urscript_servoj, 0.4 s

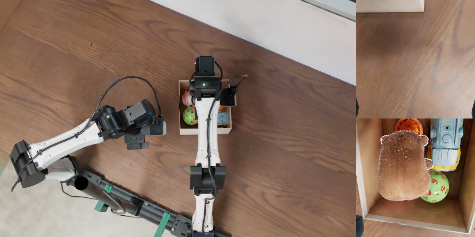R joints 25 123 129 -88 4 89, 399 -80 200, 15 0 -99, -89 -43 -14, 88. L joints -39 79 72 -64 1 26, 233 62 194, 26 -21 -94, -88 -45 -14, 90. Camera 24 -155 1428, 22 10 -97, 42 -91 0
servoj([0.4308, 2.1483, 2.2498, -1.5343, 0.0635, 1.5446]) # right
rq_move(7) # right
servoj([-0.6842, 1.3775, 1.2528, -1.1124, 0.0200, 0.4602]) # left
rq_move(3) # left

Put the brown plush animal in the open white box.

servoj([0.4297, 2.1254, 2.2555, -1.5462, 0.0822, 1.5498]) # right
rq_move(6) # right
rq_move(0) # left
